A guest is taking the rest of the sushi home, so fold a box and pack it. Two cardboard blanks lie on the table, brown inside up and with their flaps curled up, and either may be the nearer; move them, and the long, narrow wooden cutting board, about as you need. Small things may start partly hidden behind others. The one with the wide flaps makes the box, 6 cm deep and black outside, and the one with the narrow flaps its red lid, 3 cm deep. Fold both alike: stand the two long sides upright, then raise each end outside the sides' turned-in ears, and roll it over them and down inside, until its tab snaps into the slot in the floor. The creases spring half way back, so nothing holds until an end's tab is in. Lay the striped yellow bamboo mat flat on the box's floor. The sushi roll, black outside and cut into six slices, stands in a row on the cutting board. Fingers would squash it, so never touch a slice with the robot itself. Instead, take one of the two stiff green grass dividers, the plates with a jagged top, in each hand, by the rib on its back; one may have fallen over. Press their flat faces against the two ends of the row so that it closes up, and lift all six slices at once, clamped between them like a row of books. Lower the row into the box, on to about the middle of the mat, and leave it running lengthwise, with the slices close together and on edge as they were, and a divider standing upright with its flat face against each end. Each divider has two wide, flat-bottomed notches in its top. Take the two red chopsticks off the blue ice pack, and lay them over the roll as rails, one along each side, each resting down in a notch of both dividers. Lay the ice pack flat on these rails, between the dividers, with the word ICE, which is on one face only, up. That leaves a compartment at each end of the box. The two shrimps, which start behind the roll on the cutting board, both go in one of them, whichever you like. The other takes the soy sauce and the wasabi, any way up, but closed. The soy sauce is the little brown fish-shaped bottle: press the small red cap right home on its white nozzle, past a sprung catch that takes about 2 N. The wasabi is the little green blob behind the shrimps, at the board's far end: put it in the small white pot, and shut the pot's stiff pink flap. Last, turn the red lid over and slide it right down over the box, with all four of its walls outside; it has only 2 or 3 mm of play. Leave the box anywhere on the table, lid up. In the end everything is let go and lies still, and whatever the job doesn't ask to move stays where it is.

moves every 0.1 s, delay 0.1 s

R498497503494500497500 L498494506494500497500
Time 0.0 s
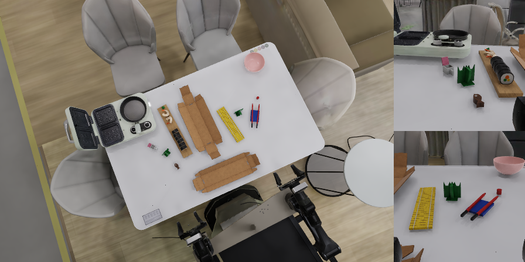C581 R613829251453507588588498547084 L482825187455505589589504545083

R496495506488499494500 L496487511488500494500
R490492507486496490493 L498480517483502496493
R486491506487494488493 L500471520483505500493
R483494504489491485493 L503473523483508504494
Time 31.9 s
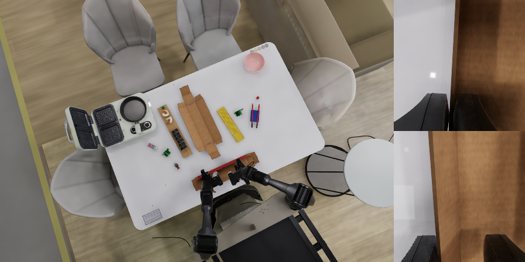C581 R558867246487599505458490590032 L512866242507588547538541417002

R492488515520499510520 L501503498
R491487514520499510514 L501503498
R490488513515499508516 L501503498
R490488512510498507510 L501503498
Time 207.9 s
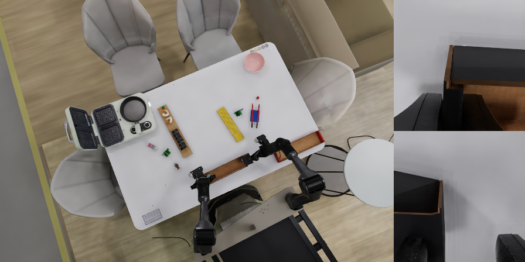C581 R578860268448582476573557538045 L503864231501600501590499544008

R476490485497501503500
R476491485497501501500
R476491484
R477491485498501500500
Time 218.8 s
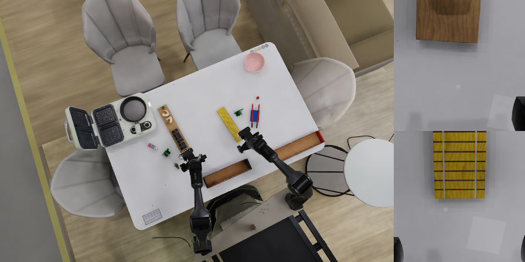C581 R567852290490598518583498556082 L488850262492598518587499549082

R494494509503502504500 L489484513505501503500
R494494509503502504500 L489484511505501503500
R494494508503502504500 L490483511505500503500
R494494508503503504500 L491482511505500503500
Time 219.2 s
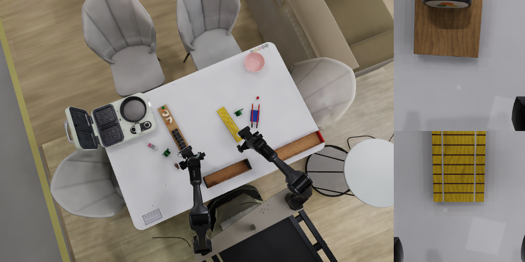C581 R567852290490598518582498556082 L487852265491598518587499549082

R494494508503503504500 L491481511506500503500
R495494507502503504500 L491480510506500503500
R495494507502503503500 L491479508506500503500
R495494507503503503500 L492477507506501503500
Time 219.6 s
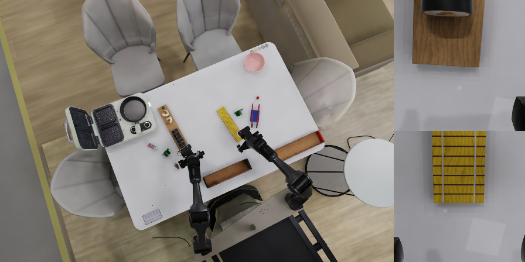C581 R567852290489598518582498557082 L486854266491598517587500549082

R494494507502503503500 L493476506506501503500
R494494507502503504500 L494475506506501503500
R495494507502503503500 L494475506506501503500
R495495506502503503500 L495475506506501503500
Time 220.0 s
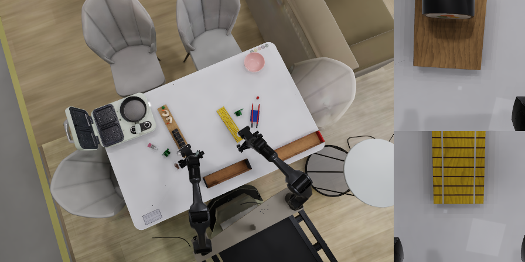C581 R566852291489598519583498556082 L485855267490598517587500549082

R495495506502503503500 L495475505506501502500
R495495506502503503500 L495475505506501502500
R495495506502503503500 L495476505506501502500
R495495506502503503500 L495475505506501502500
R495495506502503503500 L495475505506500502500
R495495506502502503500 L495475505506500502500
R496496505502502503500 L496475505506500502500
R498498503 L495475505506500502500
R499499502 L495475505506500502500
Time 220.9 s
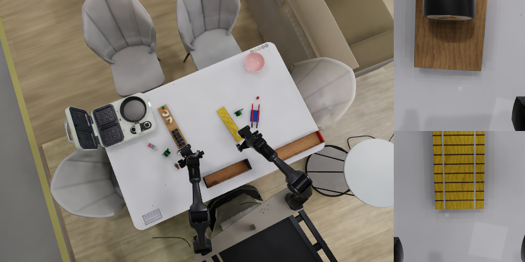C581 R565851292488597520583499555082 L485855267490598517587500549082

L496475505506500502500
R500500500500500500500 L500500500500500500500
hold
L499496501
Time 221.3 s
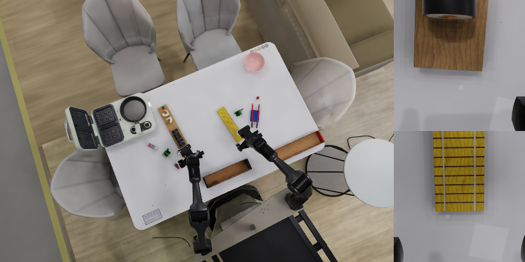C581 R565851292487597521583499555082 L485857266491598516587501549082

L499486502503500501500
L499480504505500501500
L498478504505500501500
L497471505505500501500
L496464506505500501500
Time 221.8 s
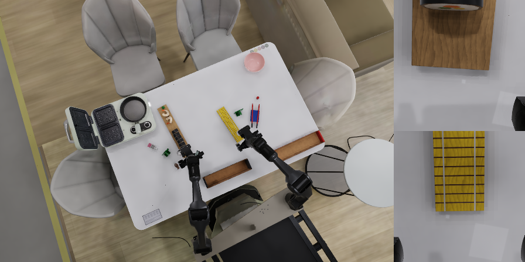C581 R565851292487597521583499555082 L485860266491599513587502549082

L497464506505500501500
L497467505505500501500
L498472504505500501500
L498473504505500501500
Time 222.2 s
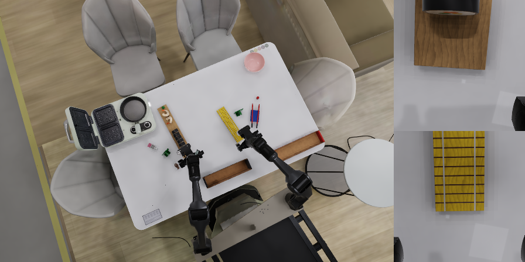C581 R565851292487597521583499555082 L485857266491599513587502549082

L497473504505500501500
L497473505505500501500
L497472505505501501500
L497471505505500501500
L497471504505500501500
L497470504505500501500
L497471504505500501500
L497471504505500501500
L497471504505500501500
L497471504505500501500
L498475504504500501500
L498483503
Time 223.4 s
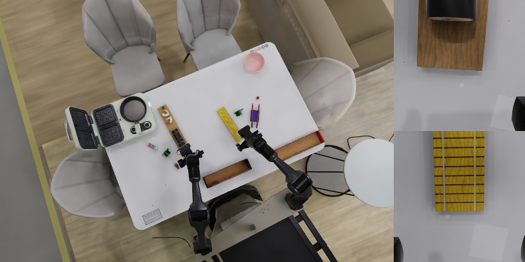C581 R565851292487597521583499555082 L484853267490598515587501549082

L499493502
hold
hold
hold
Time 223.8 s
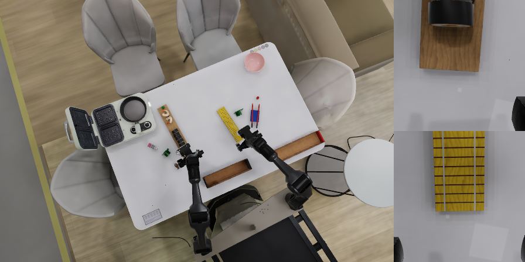C581 R565851292487597521583499555082 L484849267490598518587500549082

L499500501501500501500
L498499502503501502500
L498498503505501502500
L498499503504501502500
L499501502
L499502501
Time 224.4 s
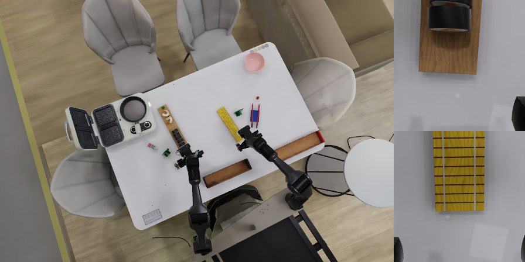C581 R565851292487597521583499555082 L484848268490597522587499549082

L499503501
L499503501
L499503501
L499503501
L499502501
L499502501
L499502501
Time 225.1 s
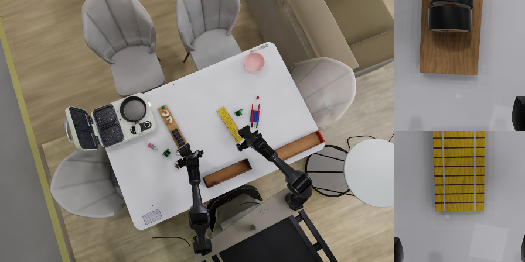C581 R565851292487597521583499555082 L484848268489597522587499549082

hold
hold
hold
hold
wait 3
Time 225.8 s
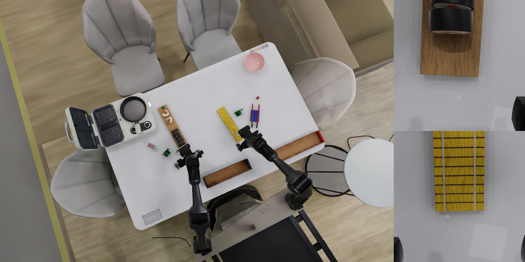C581 R565851292487597521583499555082 L484849268488597522587499549082

hold
R500499500
R500499500500501501500
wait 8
R496512505500500500496 L498512504
R494525509 L495525508
R492534511500500500492 L493534511
R493536510500500499494 L492537510
